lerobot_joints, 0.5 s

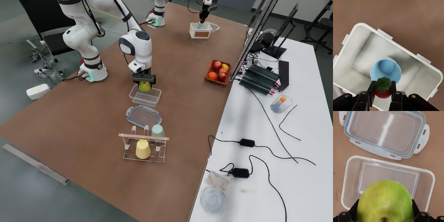R joints 2 -3 -6 -145 -1 143 64, 454 -569 131, 0 0 -100, -92 -40 0, 78. L joints 4 0 -2 -136 0 137 28, 500 567 154, -1 0 -100, -43 -90 1, 29. Camera 844 -1189 863, -20 56 -81, 90 43 8
{"right_j1.pos": 2.1, "right_j2.pos": -2.5, "right_j3.pos": -6.4, "right_j4.pos": -145.1, "right_j5.pos": -1.3, "right_j6.pos": 142.7, "right_j7.pos": 63.7, "right_grip.pos": 89, "left_j1.pos": 4.0, "left_j2.pos": 0.4, "left_j3.pos": -2.5, "left_j4.pos": -136.0, "left_j5.pos": 0.0, "left_j6.pos": 137.4, "left_j7.pos": 28.4, "left_grip.pos": 33}

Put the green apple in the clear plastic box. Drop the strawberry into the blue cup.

{"right_j1.pos": 2.1, "right_j2.pos": 5.6, "right_j3.pos": -6.3, "right_j4.pos": -146.0, "right_j5.pos": 0.2, "right_j6.pos": 151.8, "right_j7.pos": 62.8, "right_grip.pos": 44, "left_j1.pos": 4.0, "left_j2.pos": 6.7, "left_j3.pos": -2.4, "left_j4.pos": -138.3, "left_j5.pos": 0.6, "left_j6.pos": 146.0, "left_j7.pos": 27.9, "left_grip.pos": 0}
